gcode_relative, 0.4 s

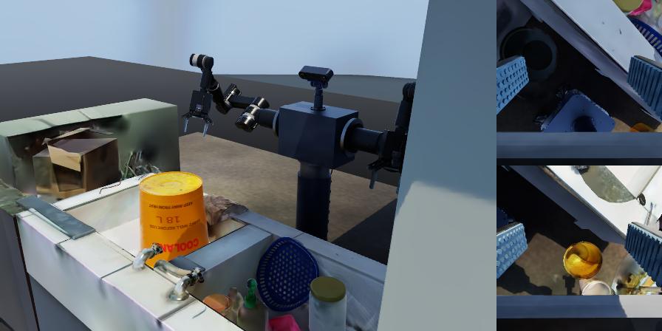R 357 -495 219, 32 0 -95, 60 -77 20, 84. L 346 494 210, 27 -2 -96, 63 -75 20, 84. Base. Camera 1688 1123 818, -68 -65 -34, -69 73 0

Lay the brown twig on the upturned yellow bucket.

M100 (base) 17.6 7.2 0.1
